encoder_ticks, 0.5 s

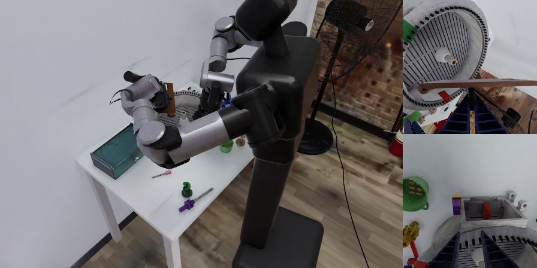R joints -90 -32 86 -121 -66 84 -113, 264 -17 129, 13 1 -99, 70 71 9, 30. L joints -62 54 -48 -93 102 54 22, 433 -9 249, 15 -73 -67, 40 -57 71, 8. Camera -151 858 1044, 31 -65 -70, -90 -44 1
1029,1687,3031,676,1300,2999,768,30,1338,2658,1502,989,3205,2661,2301,8

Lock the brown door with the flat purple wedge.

1052,1685,3024,707,1256,2982,742,29,1338,2658,1502,989,3205,2661,2301,0
